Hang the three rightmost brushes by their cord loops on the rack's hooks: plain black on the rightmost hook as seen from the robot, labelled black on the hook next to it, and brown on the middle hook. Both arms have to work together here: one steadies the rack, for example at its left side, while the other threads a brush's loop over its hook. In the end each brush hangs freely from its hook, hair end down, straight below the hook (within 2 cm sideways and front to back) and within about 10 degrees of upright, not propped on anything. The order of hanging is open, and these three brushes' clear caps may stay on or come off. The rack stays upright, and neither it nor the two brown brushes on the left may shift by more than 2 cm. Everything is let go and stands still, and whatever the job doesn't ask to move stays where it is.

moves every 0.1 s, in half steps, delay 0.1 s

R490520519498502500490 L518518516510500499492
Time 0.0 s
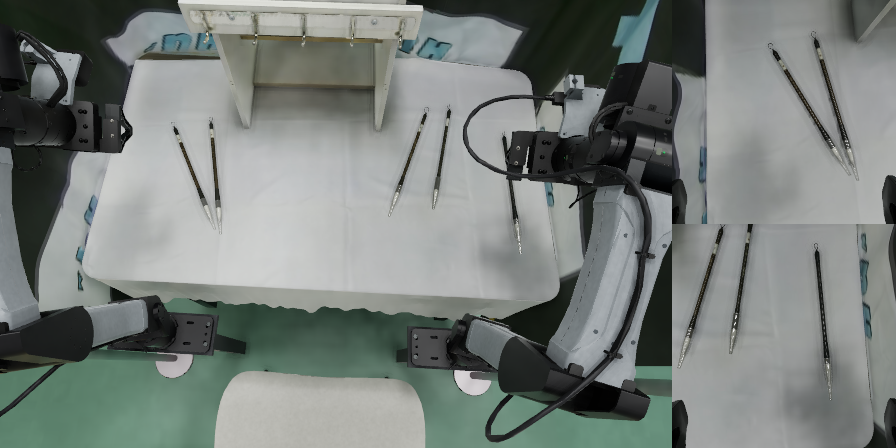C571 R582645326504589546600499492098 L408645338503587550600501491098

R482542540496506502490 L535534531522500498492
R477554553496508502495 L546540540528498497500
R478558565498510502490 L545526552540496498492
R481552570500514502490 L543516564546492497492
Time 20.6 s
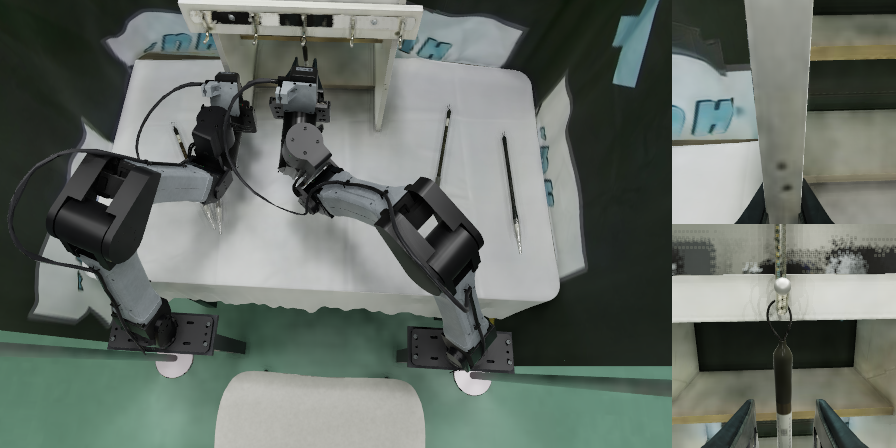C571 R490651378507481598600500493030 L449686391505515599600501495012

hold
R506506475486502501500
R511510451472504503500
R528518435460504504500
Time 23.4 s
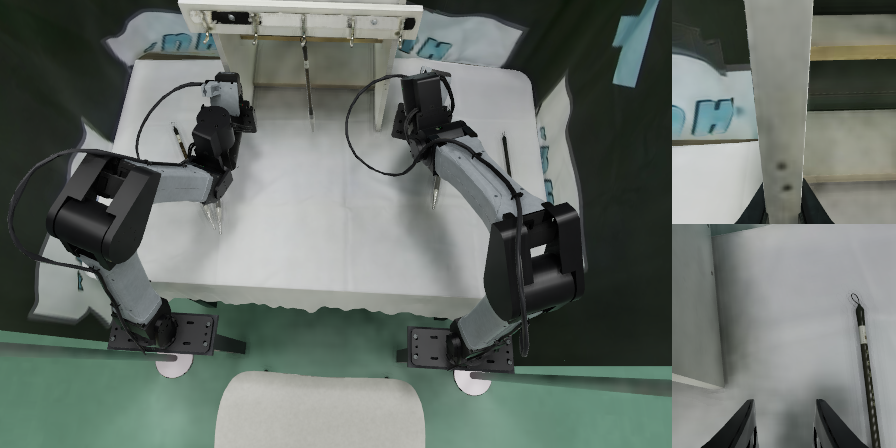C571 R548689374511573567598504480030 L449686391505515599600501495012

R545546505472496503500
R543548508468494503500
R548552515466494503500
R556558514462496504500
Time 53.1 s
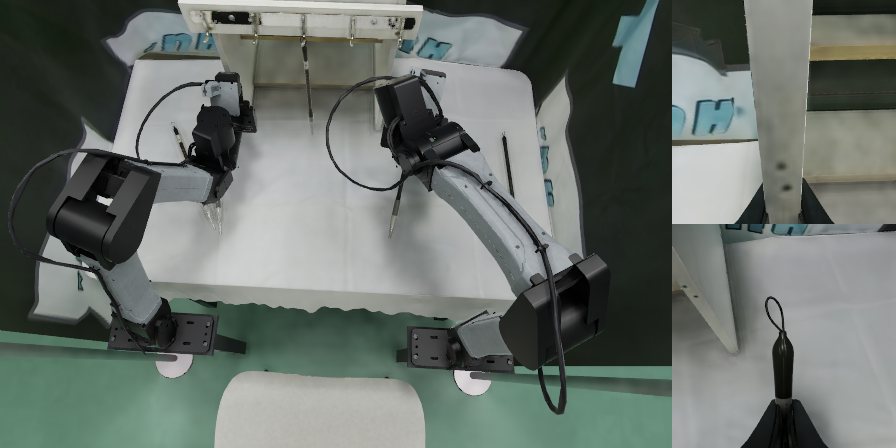C571 R539668358520568570597495477006 L449686391505515599600501495012

R444410508560522482495
R443408510563522486495
R441414514563520486495
R441424514563520486495
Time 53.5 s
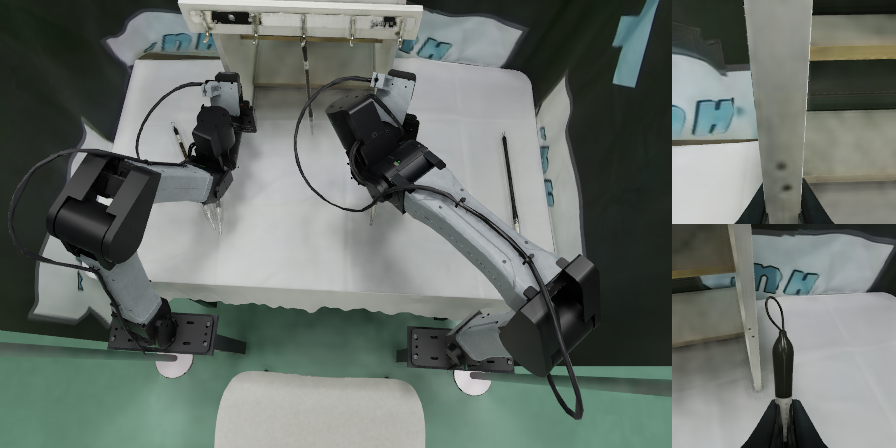C571 R527656356527546584596493473006 L449686391505515599600501495012

R441440516561520484495
R443454514558520482495
R449468511558520482495
R453474509558518482495
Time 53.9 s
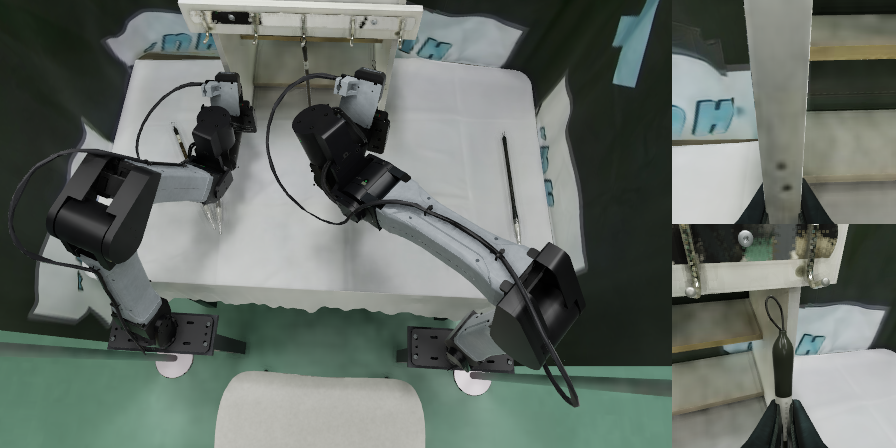C571 R517647358532518593595494468006 L449686391505515599600501495012

R460474506559518486495
R464474502563516488495
R475488507551512491495
R485506510542510494495
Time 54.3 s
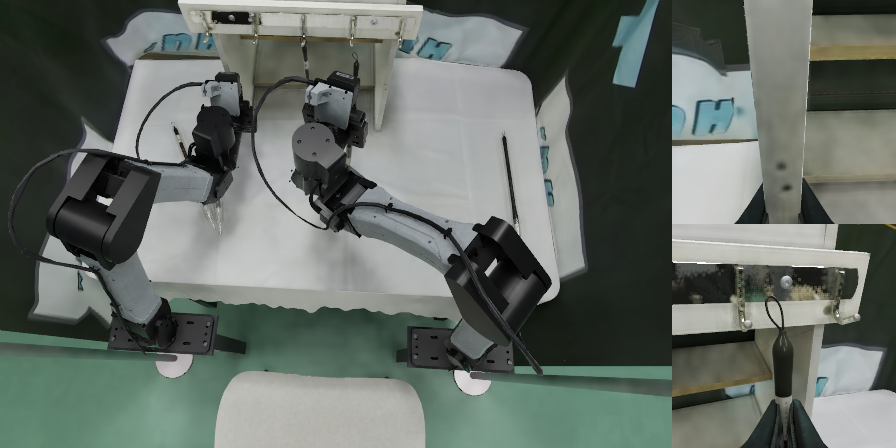C571 R510643362537494593593494463006 L449686391505515599600501495012

R497518510530508497495
R505518510520506500495
R504502504514502503495
R505500508510500503495
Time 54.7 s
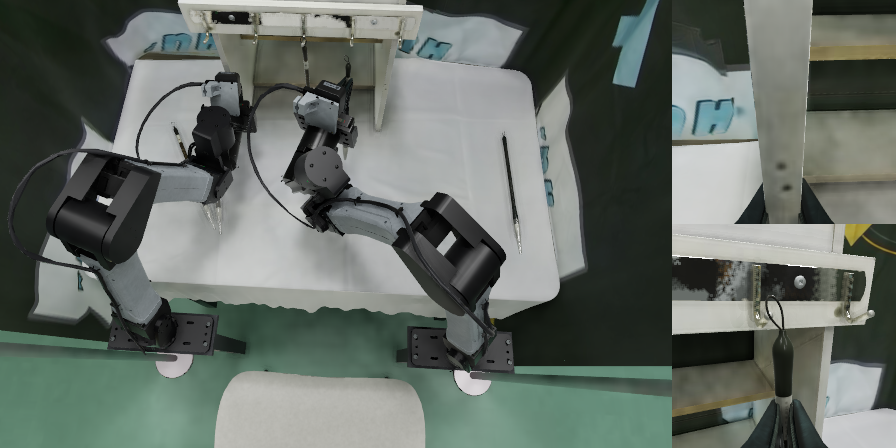C571 R509646363540485590591495458006 L449686391505515599600501495012

R497512514506498501495
R492520521
R489526525
R486528524
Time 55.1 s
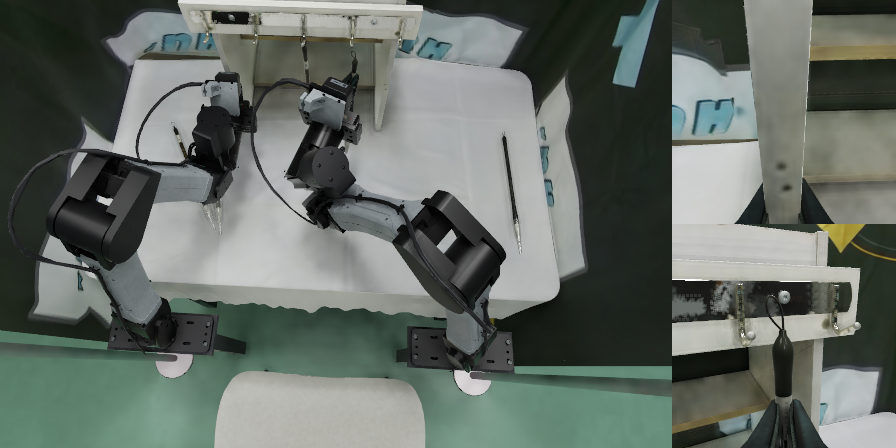C571 R511645364542483589590498457006 L449686391505515599600501495012

R486528518502496498495
R485526514502494496495
R485522512502494498495
R487520509
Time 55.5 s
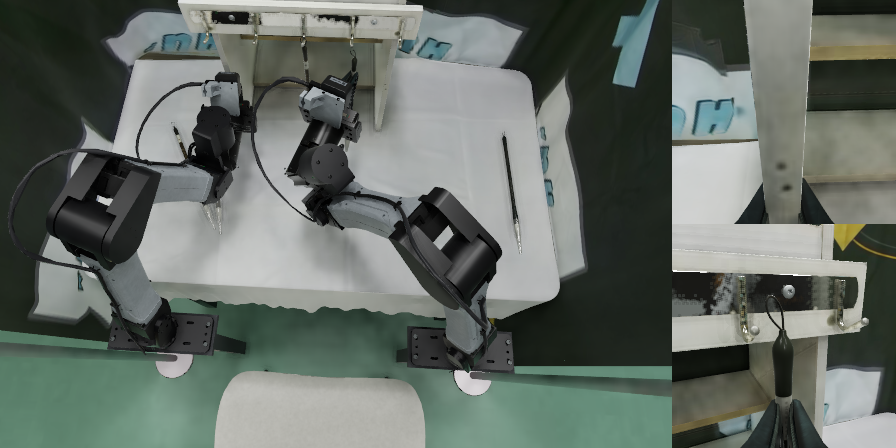C571 R511646366542483589590498457006 L449686391505515599600501495012

R489520509
R489520509
R491518509
R492512505
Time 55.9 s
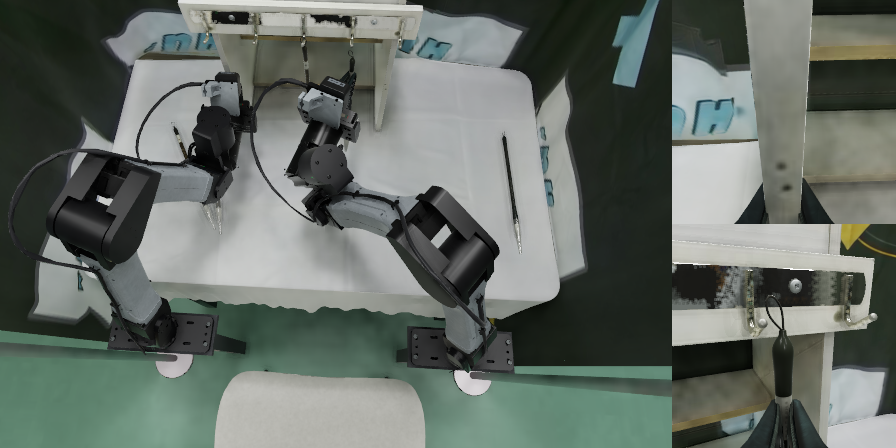C571 R510647366541482590591497458006 L449686391505515599600501495012

R496504502
R500498500
hold
hold
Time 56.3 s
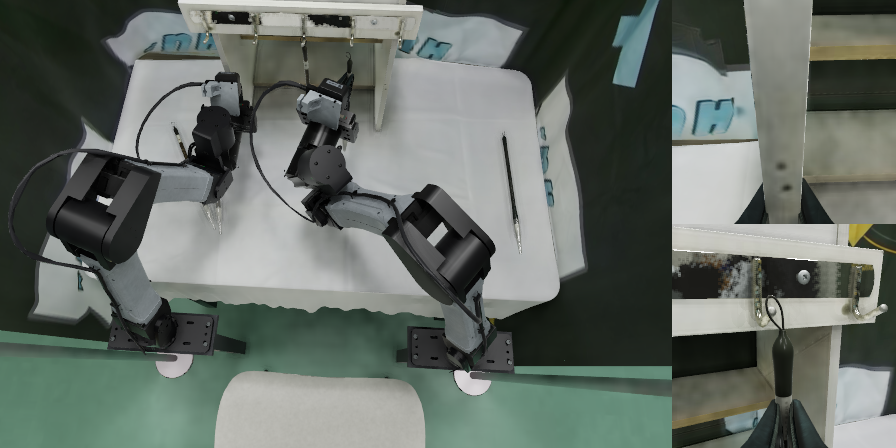C571 R509648367540482590591498459006 L449686391505515599600501495012

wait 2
R502502504
R503504510500504500495
R503504514
R504508516
R505510514498504496495
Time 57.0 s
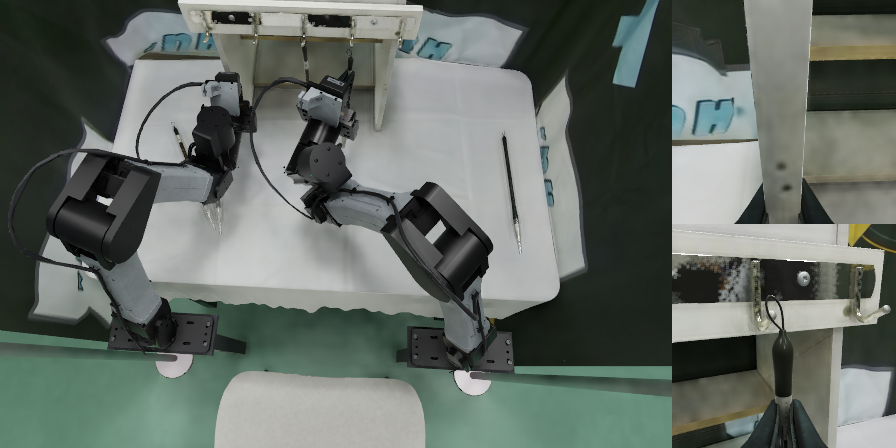C571 R509648368541481589591499458006 L449686391505515599600501495012

R505510514
R501508512
R499506506
R498504502
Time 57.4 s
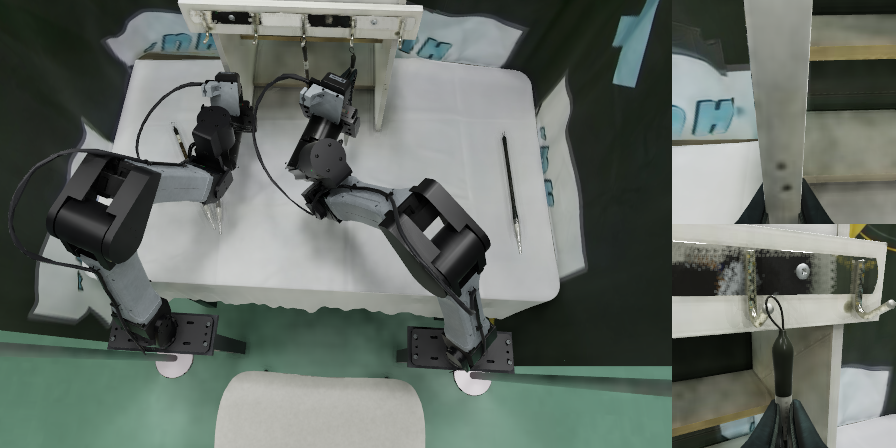C571 R510649370542481589590499457006 L449686391505515599600501495012

R496504502
R496504500
R498504500
R498504500
R498504500
R498504504498502498495
R499504510
R497502512500504500495
R501502514
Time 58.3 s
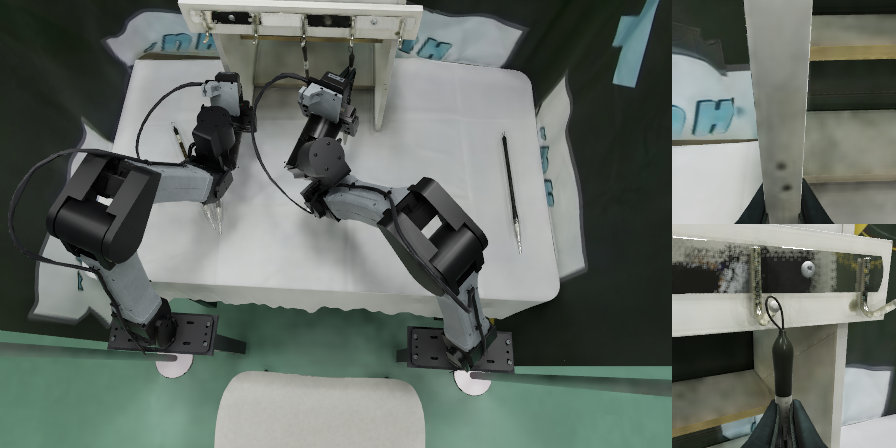C571 R510649371542481589590499457006 L449686391505515599600501495012

R504502516
R506504516500504502495
R505502514
R503504514500504502495
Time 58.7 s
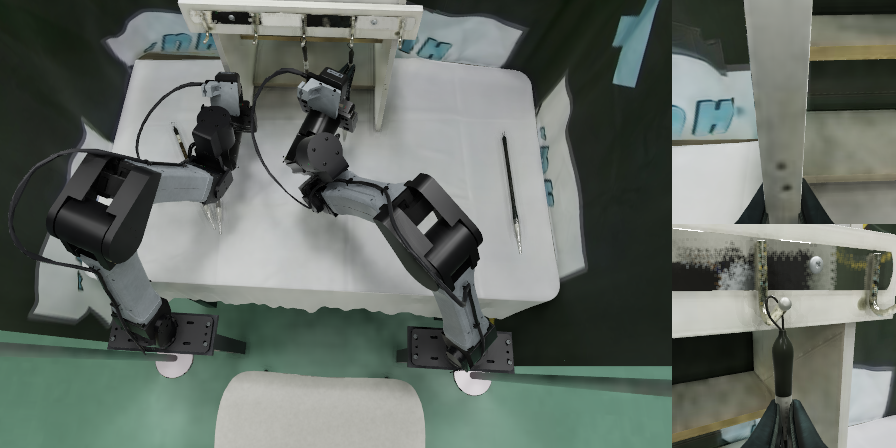C571 R510650373544481588589499455006 L449686391505515599600501495012

R503508514
R501506514
R503508514500504500495
R504506516
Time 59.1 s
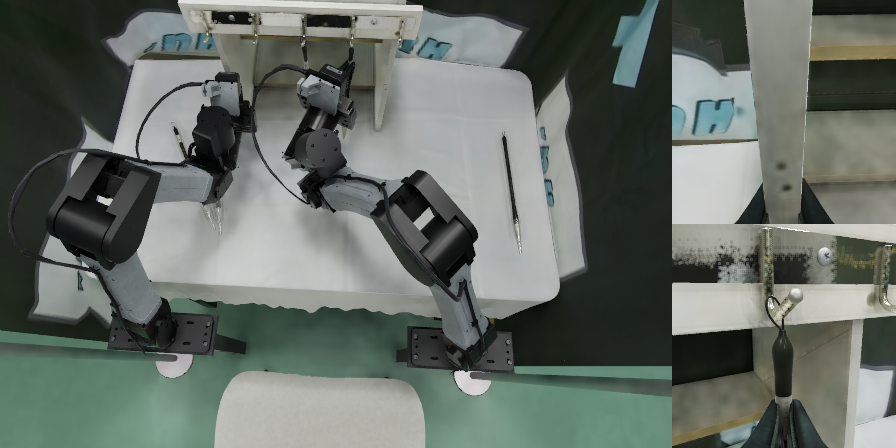C571 R510651376545481587589499454006 L449686391505515599600501495012

R503506514
R505502508
R502500504
hold
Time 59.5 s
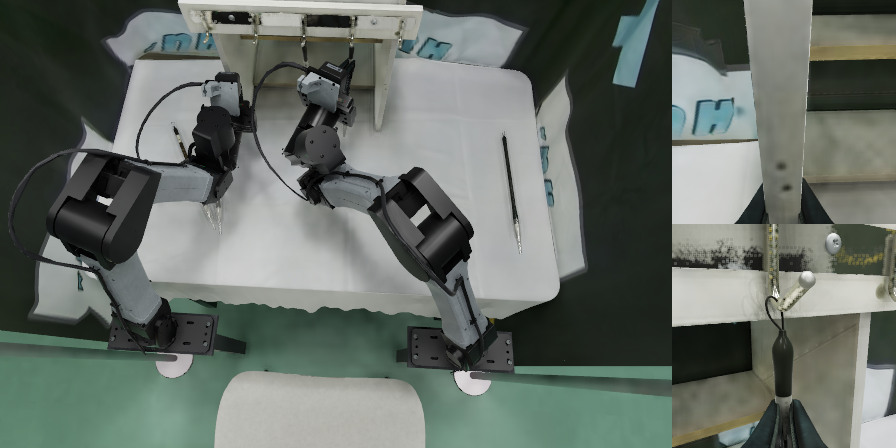C571 R510652377546481587588499453006 L449686391505515599600501495012

hold
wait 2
R502500500500502500525
R502500500500502500525
R502500500500502500518
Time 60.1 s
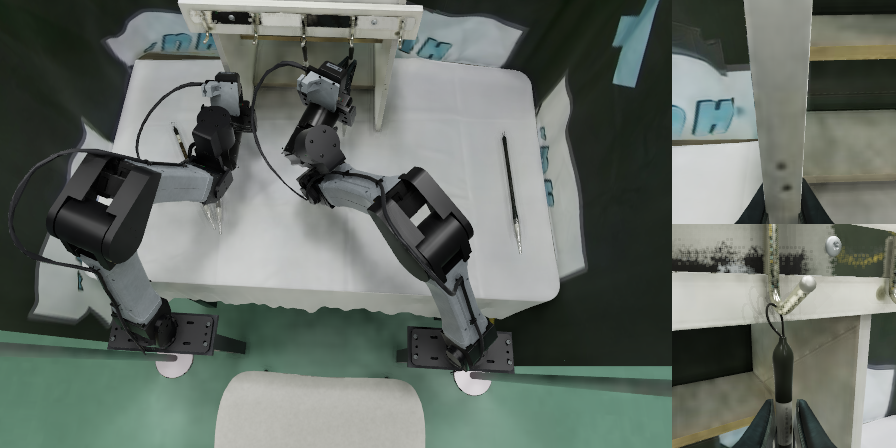C571 R510652377546481587588500453021 L449686391505515599600501495012

hold
hold
hold
R500504476486498505500
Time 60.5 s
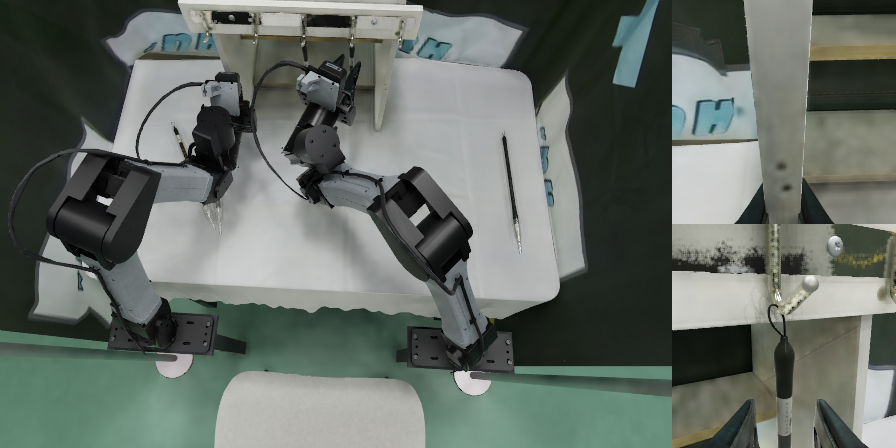C571 R510652377546481587588499453030 L449686391505515599600501495012

R495508454475494507500
R508514441463492510500
R519504434461490516500
R538516442459490516500
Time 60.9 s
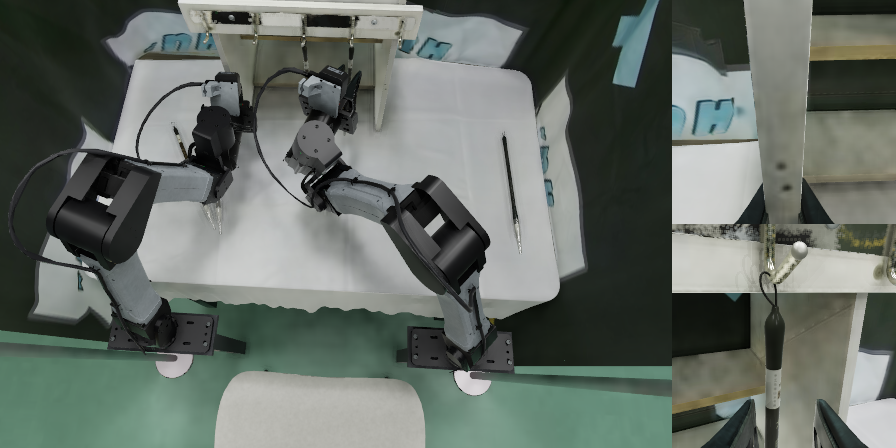C571 R511652372543494590590496457030 L449686391505515599600501495012

R555546450455492513500
R566576459450490507500
R577588466448490505500
R568570473460492504500
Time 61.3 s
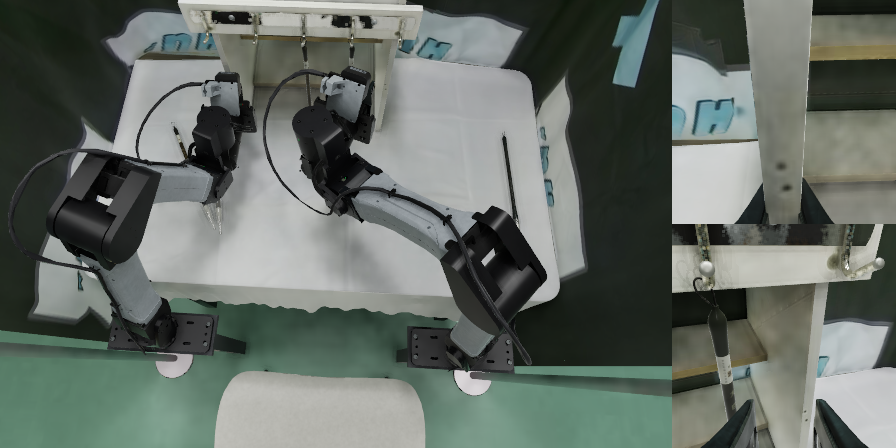C571 R518657367537514592593493464030 L449686391505515599600501495012

R570558473465492508500
R568552473467492509500
R570546475469492509500
R576542478471492509500
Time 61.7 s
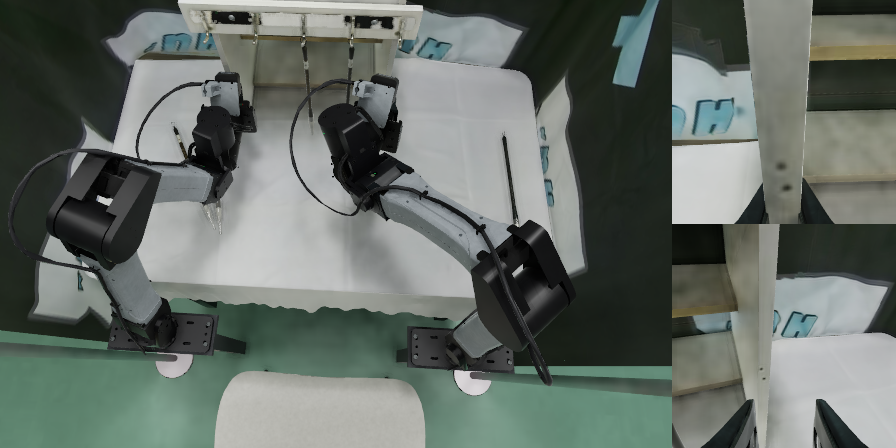C571 R528664366534529589594490467030 L449686391505515599600501495012

R574544480473490509500
R576546480471490509500
R577546482471490509500
R573544485473488509500
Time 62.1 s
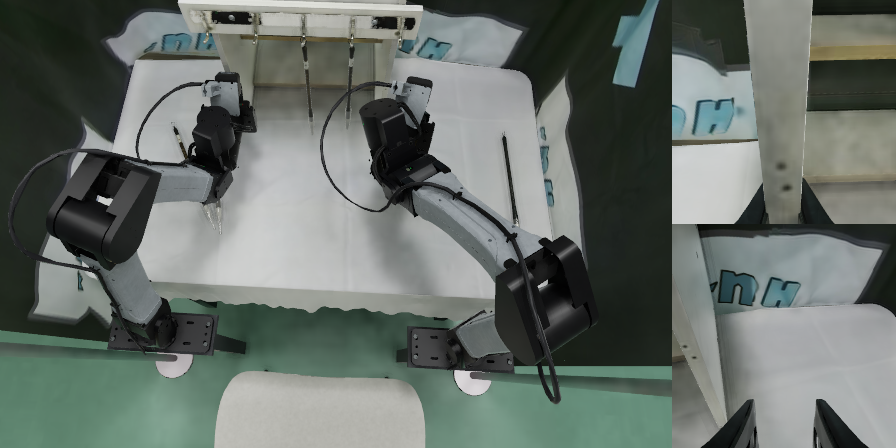C571 R542671366531543585595490470030 L449686391505515599600501495012

R571544483473486507500
R549534483478488504500
R547532483478486504500
R551534485479486506500
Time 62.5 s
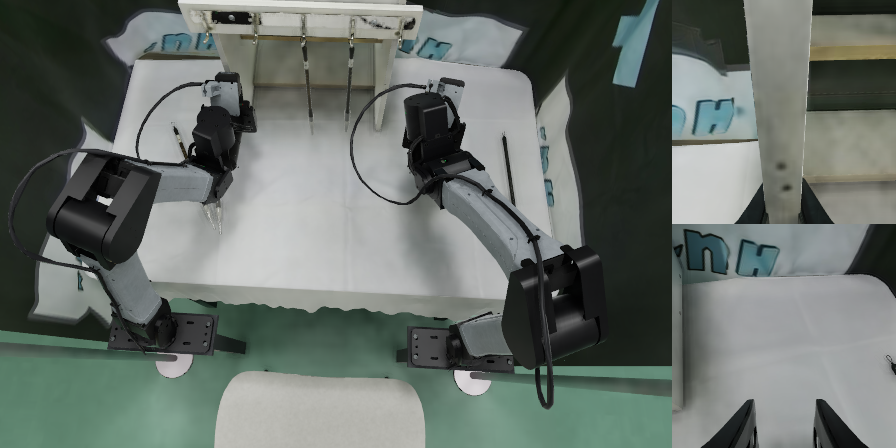C571 R554678366527555579596490474030 L449686391505515599600501495012

R563540486477486506500
R555532484480490504500
R547536487480488504500
R549542489476486504500
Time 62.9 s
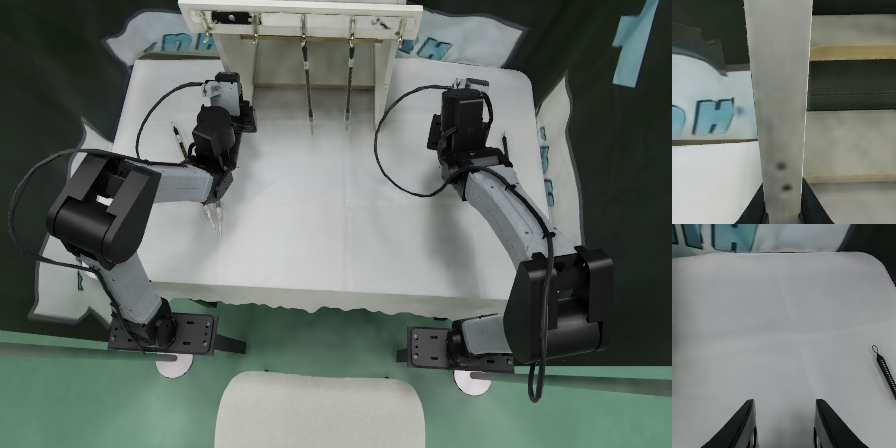C571 R566683366523564573597491478030 L449686391505515599600501495012

R557550492473486507500
R550542493476490504500
R542536498478486504500
R544532500479486506500
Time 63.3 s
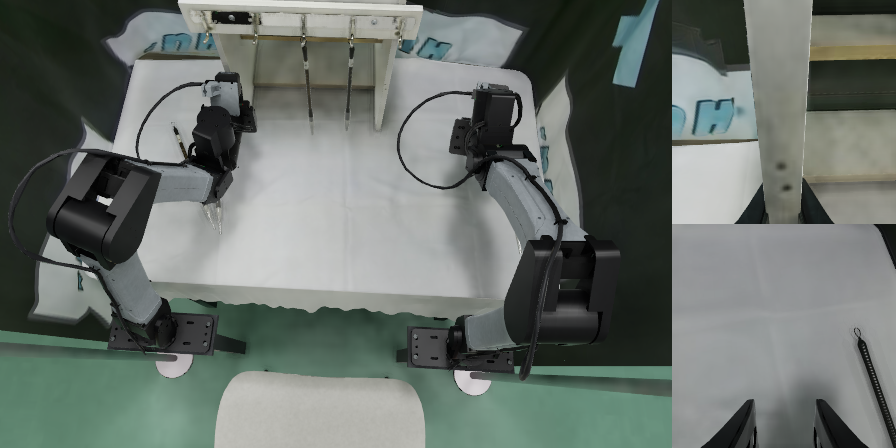C571 R576690366520573566598491480030 L449686391505515599600501495012

R555538504477484506500
R542530498480490504500
R538534496478488504500
R538536496475486507500
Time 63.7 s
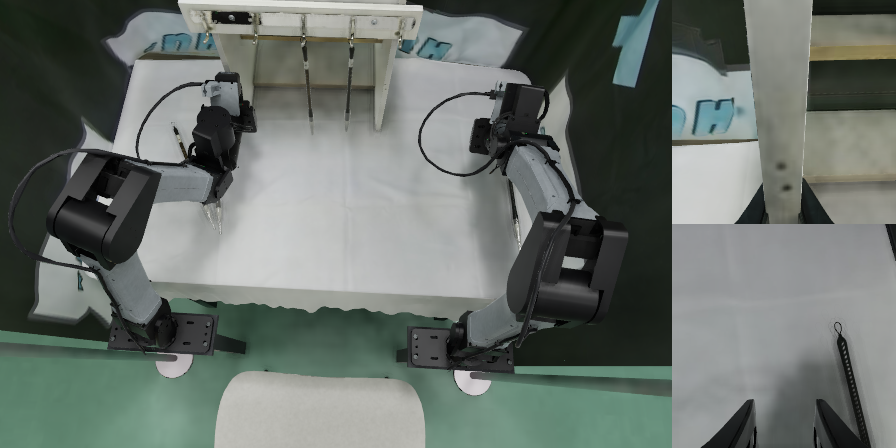C571 R586696367515580558599492485030 L449686391505515599600501495012

R546538501475486507500
R554546495471488507500
R541544488471486507500
R527538487473486507500
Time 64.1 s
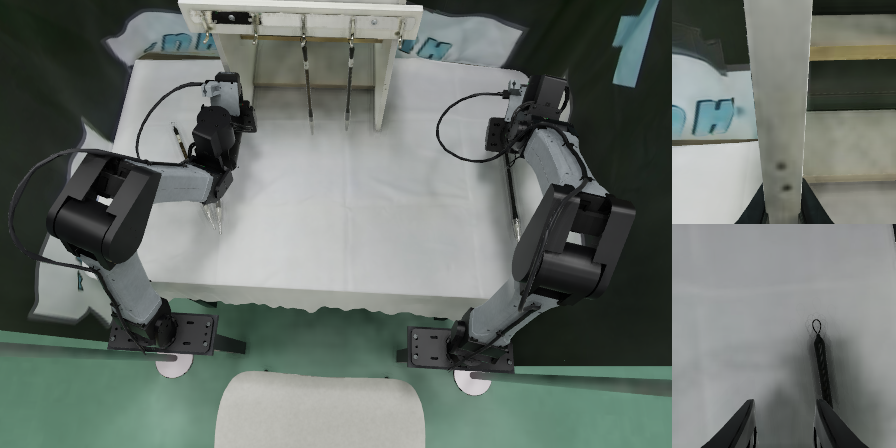C571 R595702369511586549599494489030 L449686391505515599600501495012

R517530486477488506500
R511526485479490506500
R507524485479490506500
R507522485481492506500
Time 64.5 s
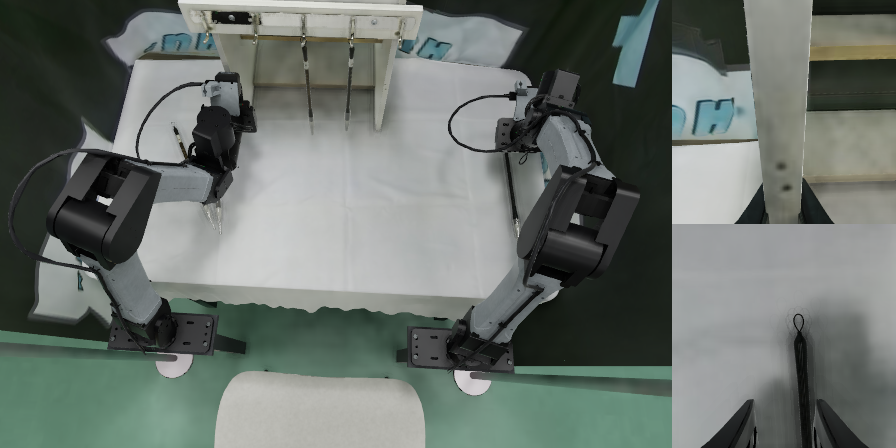C571 R600706370506591541600495494030 L449686391505515599600501495012

R504520483482494506500
R502518482482494506500
R502518484484496506500
R503518486484496506500
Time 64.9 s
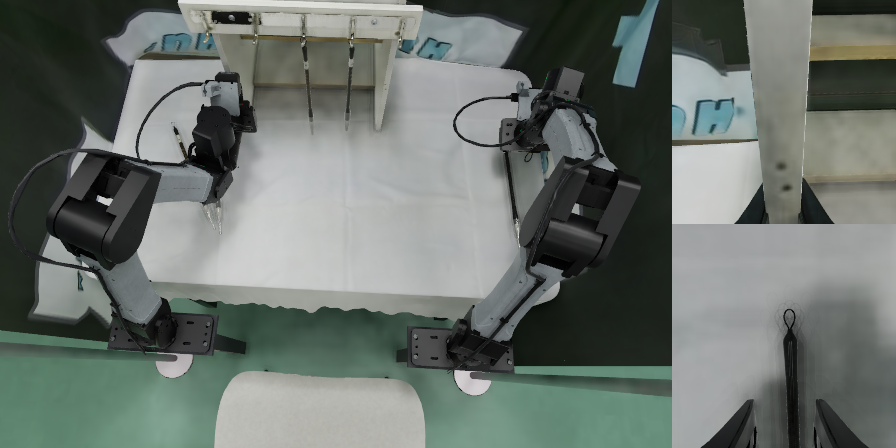C571 R602709370504593536600497497030 L449686391505515599600501495012

R500516484486496505500
R496510484488496505500
R494506484490498503500
R493502487492498503500
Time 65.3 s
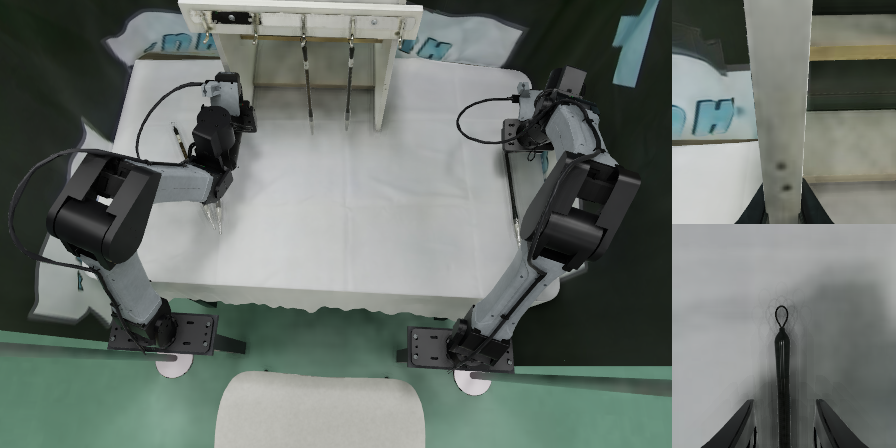C571 R603711370503595532600498498030 L449686391505515599600501495012

R493502487494498503500
R493504487494498503500
R493504487494500503500
R493504489
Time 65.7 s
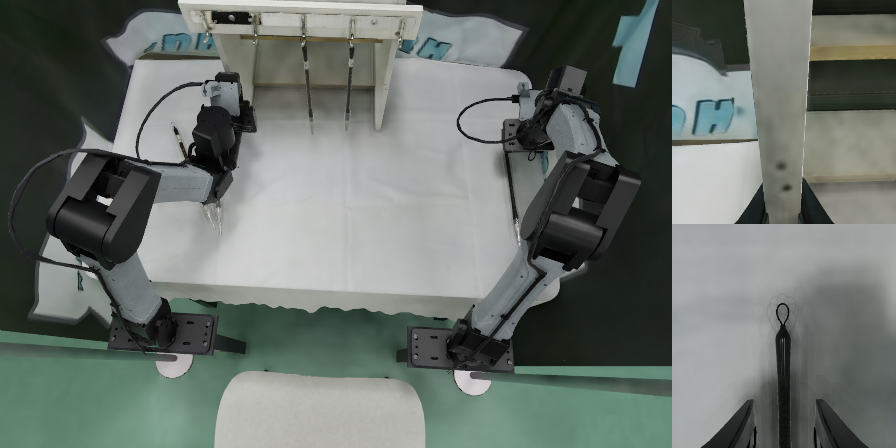C571 R603711369502595531600498499030 L449686391505515599600501495012

R495502490
R495502494
R498500498
hold
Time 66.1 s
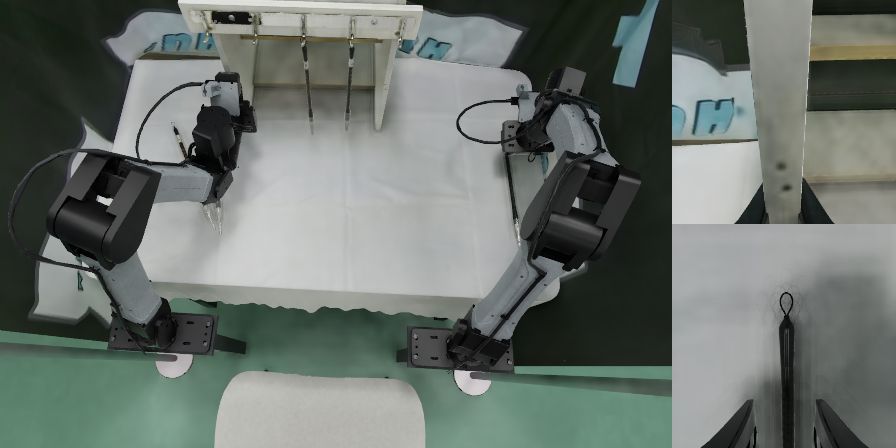C571 R603711368501596529600499499030 L449686391505515599600501495012

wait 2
R500512502498500502500
R504524504496500502500
R505530506494500503500
R507532505494500503500
R507524505
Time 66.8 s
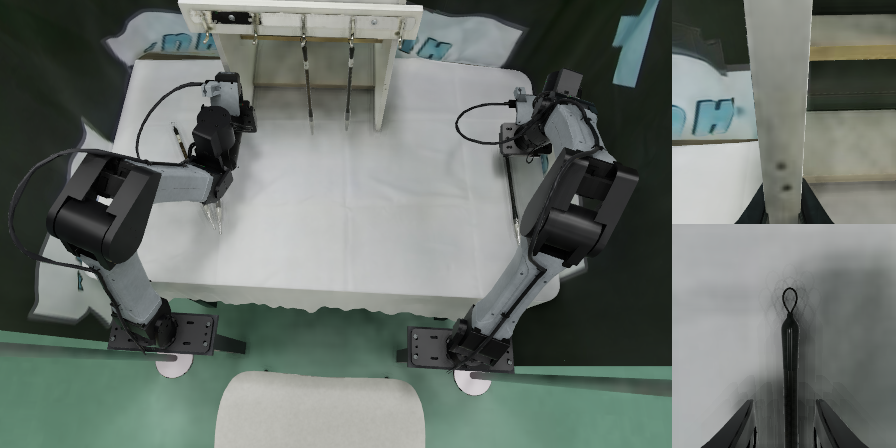C571 R603716368500597526600500499030 L449686391505515599600501495012

R507516505496500500500
R507512505
R507514505
R506518501496500500500
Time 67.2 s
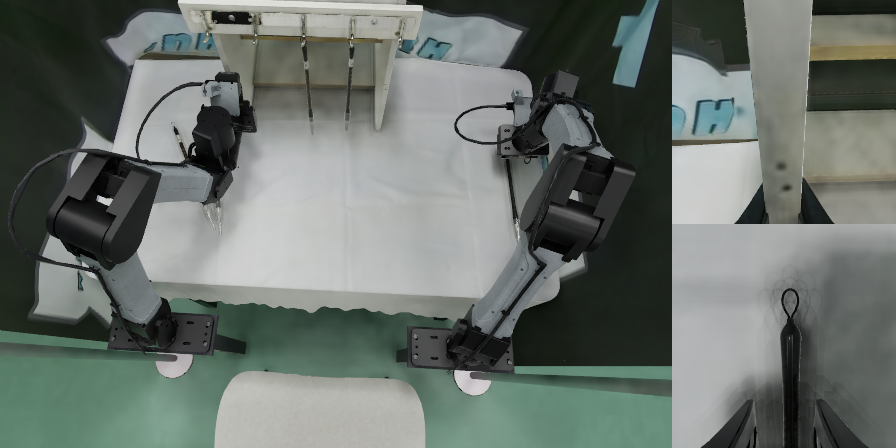C571 R603718368499597524600501499030 L449686391505515599600501495012

R506516501
R506512503
R506506501
R506506501
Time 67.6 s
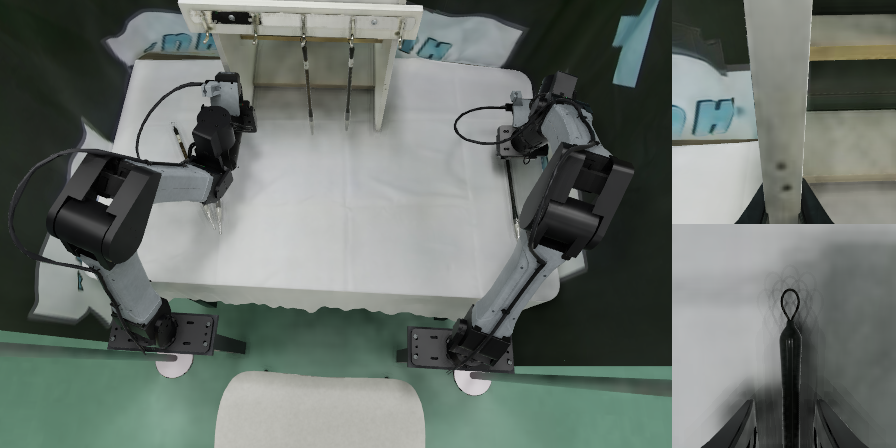C571 R603719369499597524600501499030 L449686391505515599600501495012

R504506502
R504506502
R504506500
R504506498
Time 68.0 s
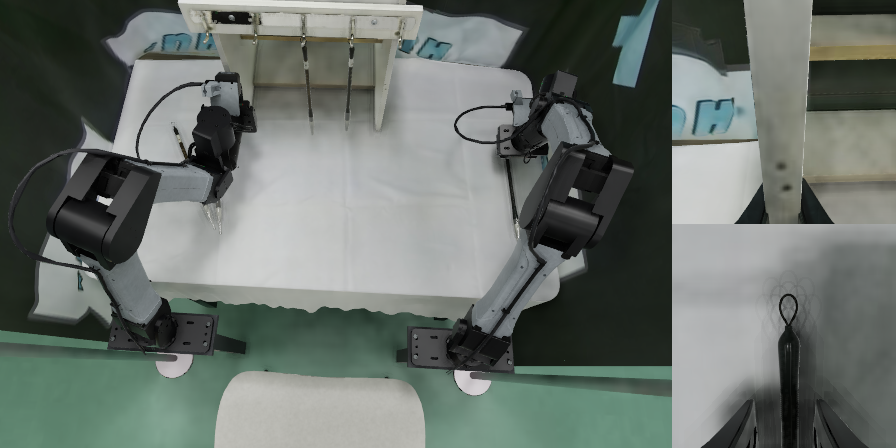C571 R603719369499597524600501499030 L449686391504515599600501495012

R504506496
R502506496
R502506496
R502506496
R502506496
R502506496
R502506496
R502506496
R502506496
R502506496
R502506496498500500470
R502506496498500500470
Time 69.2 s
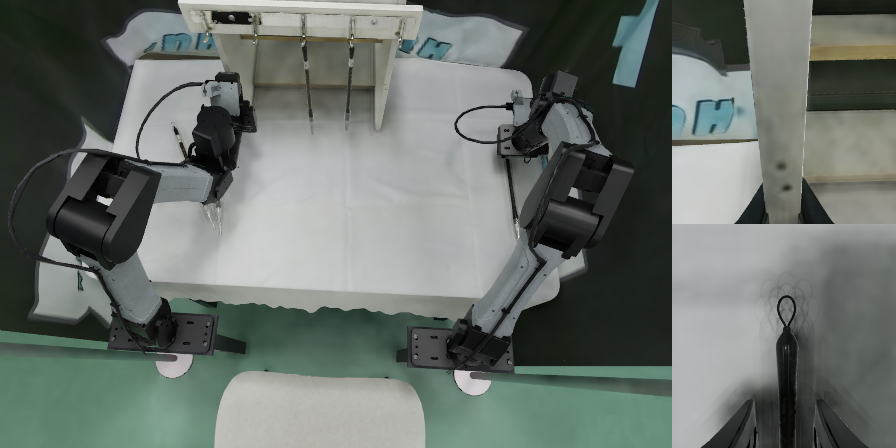C571 R604719369499597524600501499021 L449686391504515599600501495012

R496506496498500502488
R494506497498500500494
R494506497498500500494
R494506497498500500494
R496504496
R496506496
R494506497
R496506496
R496506496
R496506496
R494506497
R496506496
R496498496
R496492496
R496480496
R496470498
R490438499
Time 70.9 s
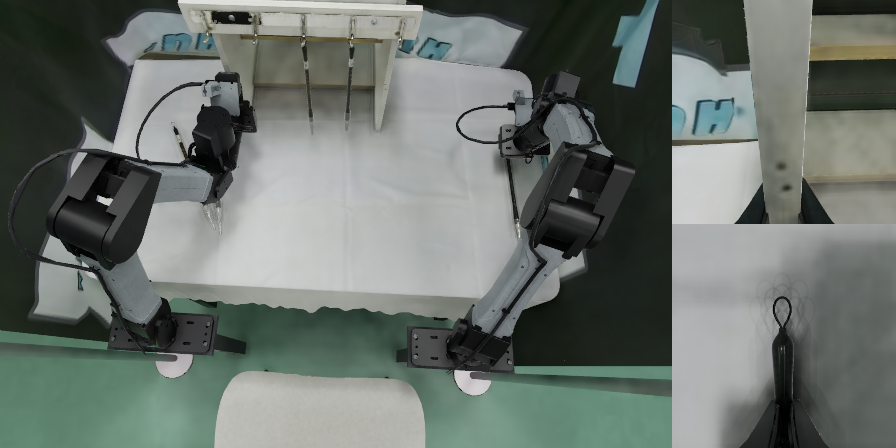C571 R604719369499597524600501499007 L449686391504515599600501495012

R486406499
R476372504520500498494
R467344507540500496494
R469360509540500496494
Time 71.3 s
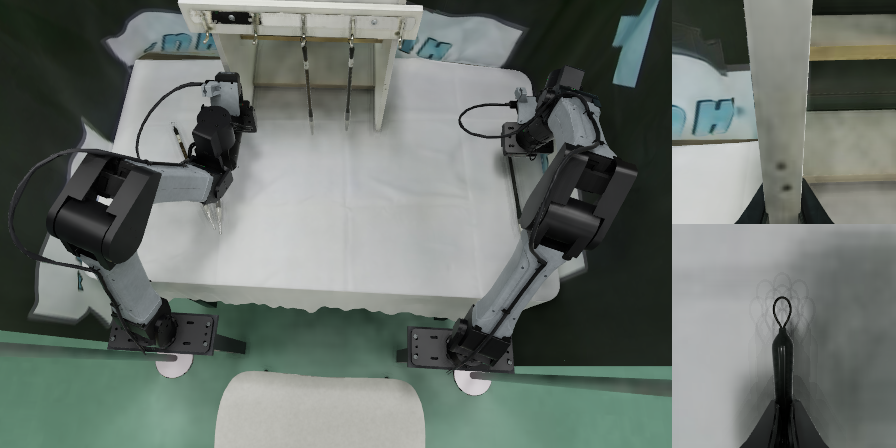C571 R603712365498598521600502499007 L449686391504515599600501495012

R454348519550500497494
R442350526558500498494
R419350514562500500494
R436368521554500500494
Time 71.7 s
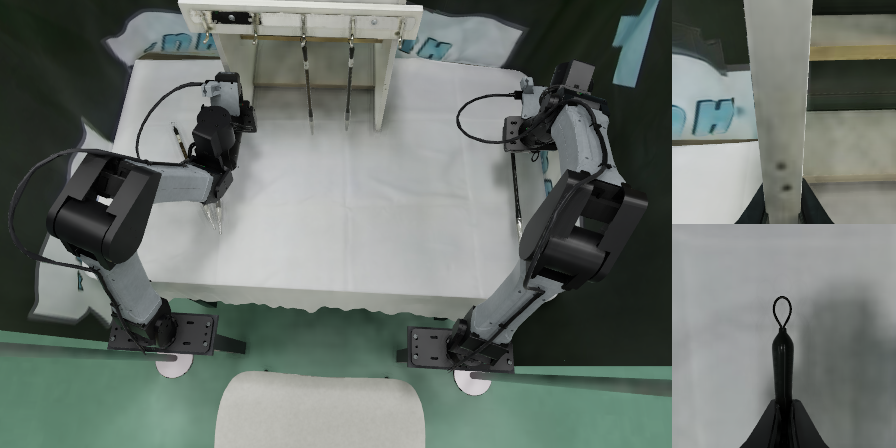C571 R597699364500594535600501499007 L449686391504515599600501495012

R435354529560500500494
R428356527562502502494
R407352514566502501494
R425368516556500500494
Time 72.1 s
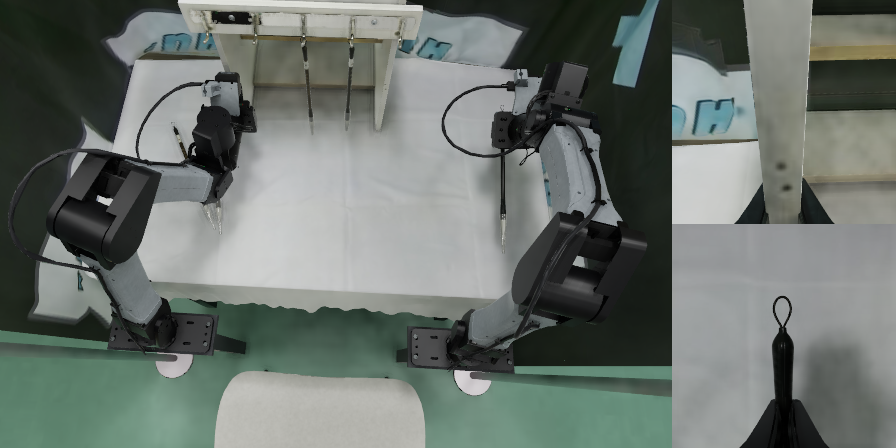C571 R586686364500585552600501500007 L449686391504515599600501495012

R428360519562504500494
R425362516564506499494
R408364505568506499494
R429372509560504500494
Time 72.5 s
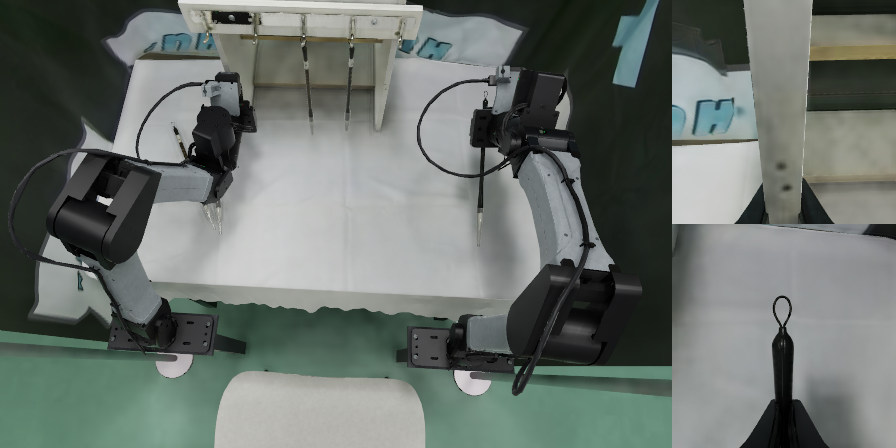C571 R573675363499573568600500502007 L449686391504515599600501495012

R435362511564508501494
R443372510563510504494
R430378501565510503494
R432378499563508506494
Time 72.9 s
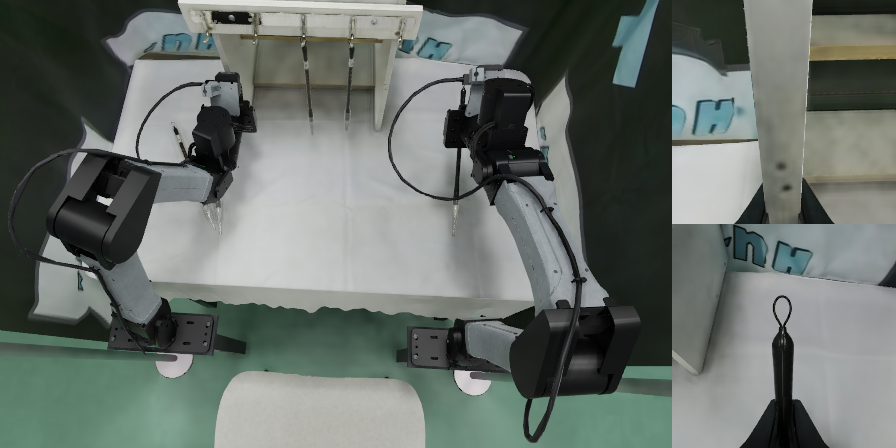C571 R558666363498558582600497504007 L449686391504515599600501495012

R440372500567510507494
R439370498571510509494
R449380497565510509494
R447378495569510511494
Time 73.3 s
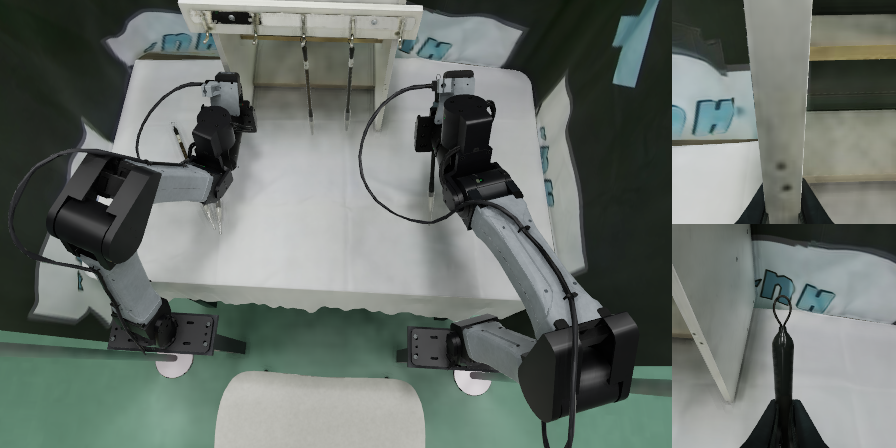C571 R547662362498544590600495504007 L449686391504515599600501495012

R445374494574510513494
R438378488580508514494
R440384488582508514494
R455394491584508514494
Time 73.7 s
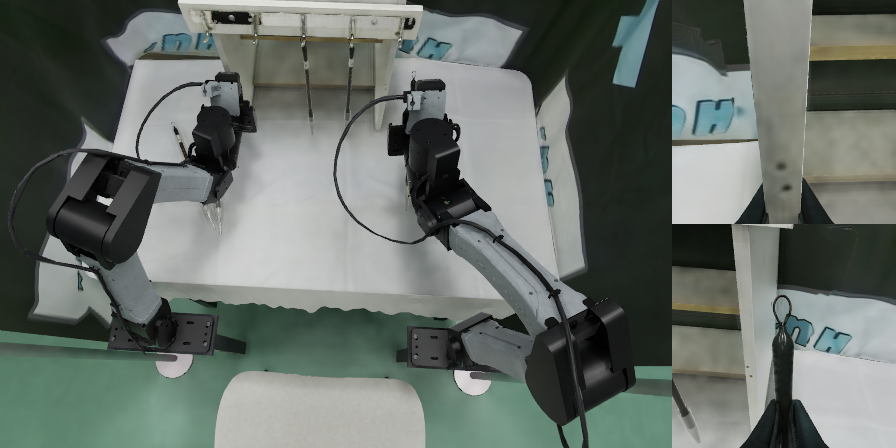C571 R535657361498523597600493504007 L449686391504515599600501495012

R465398488584508516494
R487402495570508517494
R502400502556506520494
R513404505544504522494
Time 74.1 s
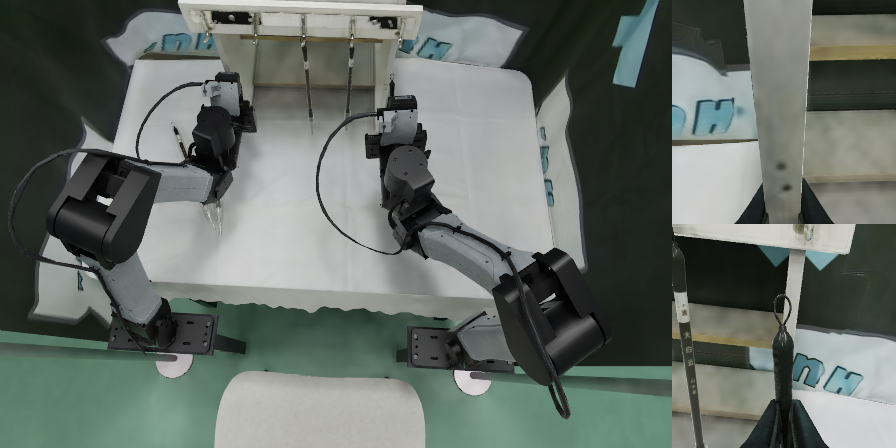C571 R528658363498500600599490502007 L449686391504515599600501495012

R510418503534502519494
R510426501530502517494
R506430501526500515494
R504430504525500513494
